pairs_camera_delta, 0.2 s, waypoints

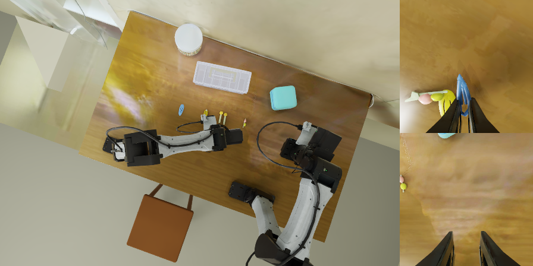R 331 47 761, 8 -21 98, 94 33 -1, 27. L 39 30 918, -7 5 100, 99 -14 7, 11. Camera 942, -1 -4 -100

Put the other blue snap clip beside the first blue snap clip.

R: position x=+0 y=+0 z=+0 rotation rx=+0.0 ry=+0.1 rz=+0.1 grip=+1 | L: position x=-2 y=-20 z=-28 rotation rx=+0.0 ry=+3.6 rz=+4.5 grip=-3
